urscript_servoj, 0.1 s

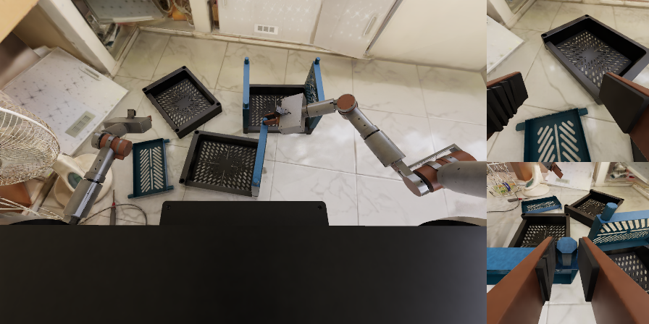R joints -71 71 72 -72 79 60 -75, 613 -99 263, 14 82 -55, 99 -17 0, 20. L joints -81 -90 91 -100 14 44 -20, 661 465 199, 74 1 -67, 1 -100 -1, 72. Torso joints 28. Base. Head 0 68. Camera 154 -1 941, 37 1 -93, 0 -100 0
servoj([-1.2469, 1.2370, 1.2482, -1.2634, 1.3822, 1.0483, -1.3118]) # right
rq_move(184) # right
servoj([-1.4055, -1.5710, 1.5917, -1.7525, 0.2432, 0.7745, -0.3486]) # left
rq_move(1) # left
set_torso([0.028])
set_base([0.000, 0.000, 0.0000])
set_head([-0.0003, 1.1878])

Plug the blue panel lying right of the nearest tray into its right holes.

servoj([-1.2798, 1.2271, 1.2789, -1.2541, 1.4497, 1.0481, -1.3902]) # right
rq_move(255) # right
set_base([0.000, 0.000, -0.0005])
set_head([0.0000, 1.1858])
